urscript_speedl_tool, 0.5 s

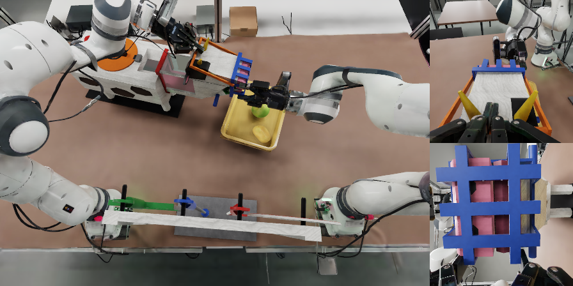R 82 700 471, -97 -1 25, 0 100 0, 64. L -66 603 583, 83 51 -22, -25 -1 -97, 0. Camera 1040, -2 94 35, 100 2 0

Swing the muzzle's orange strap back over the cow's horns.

speedl(in_tool([0.000, 0.000, 0.000, 0.00, 0.00, 0.00]), a=5) # right
rq_move(183) # right
speedl(in_tool([-0.008, 0.000, 0.000, 0.00, 0.01, 0.00]), a=5) # left
rq_move(255) # left
